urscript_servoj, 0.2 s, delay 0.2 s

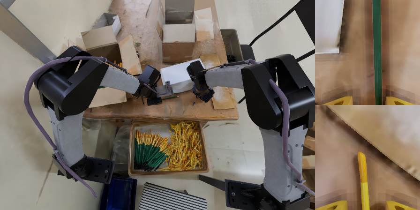R joints 28 138 86 -30 21 65, 420 -147 13, 28 -24 -93, -63 -78 2, 26. L joints -28 128 64 -3 11 44, 375 82 16, 26 -34 -91, -94 -30 -16, 22. Camera 54 -3 653, 40 13 -91, 15 -99 -8
servoj([0.4940, 2.4068, 1.5050, -0.5316, 0.3602, 1.1418]) # right
rq_move(186) # right
servoj([-0.4849, 2.2328, 1.1195, -0.0552, 0.1880, 0.7741]) # left
rq_move(195) # left

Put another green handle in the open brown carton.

servoj([0.4940, 2.4070, 1.5053, -0.5314, 0.3610, 1.1387]) # right
rq_move(183) # right
servoj([-0.4909, 2.2325, 1.1107, -0.0493, 0.1885, 0.7642]) # left
